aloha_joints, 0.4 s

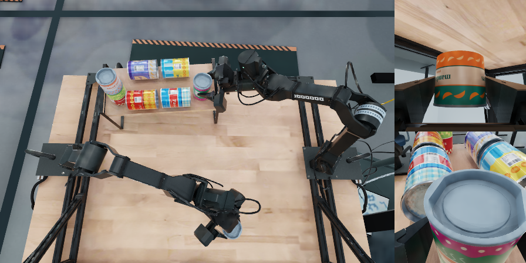R joints -36 102 66 10 -26 -12, 237 -1 194, 12 92 -38, 99 -12 1, 63. L joints -15 128 97 -10 20 17, -224 -98 98, -53 -58 -62, 74 -67 -1, 61. Camera -173 21 899, 33 -1 -95, 1 -100 1
[-0.258, 2.240, 1.690, -0.168, 0.358, 0.289, 0.76, -0.620, 1.775, 1.158, 0.181, -0.456, -0.212, 0.79]

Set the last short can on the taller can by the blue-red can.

[-0.168, 2.073, 1.543, -0.194, 0.377, 0.309, 0.51, -0.620, 1.775, 1.158, 0.181, -0.456, -0.212, 0.50]
